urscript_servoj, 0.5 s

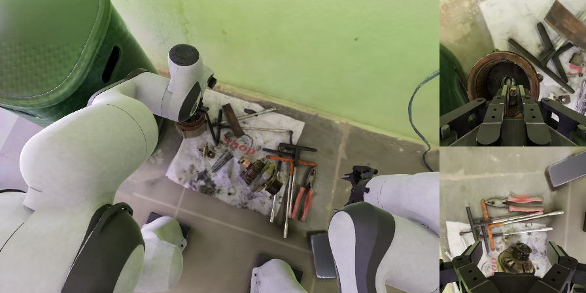R joints -1 -41 1 -153 0 113 45, 335 -228 335, 3 0 -100, -100 0 -3, 85. L joints 15 4 -10 -138 6 141 -30, 485 278 156, -3 5 -100, -25 -97 -4, 13. Camera 231 80 921, 20 7 -98, 34 -94 0
servoj([-0.0096, -0.7239, 0.0180, -2.6648, 0.0067, 1.9686, 0.7790]) # right
rq_move(0) # right
servoj([0.2537, 0.0758, -0.1673, -2.4082, 0.0964, 2.4524, -0.5216]) # left
rq_move(217) # left

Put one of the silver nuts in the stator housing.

servoj([0.2637, 0.1518, -0.1333, -2.4282, 0.1760, 2.5825, -0.5402]) # left
rq_move(254) # left
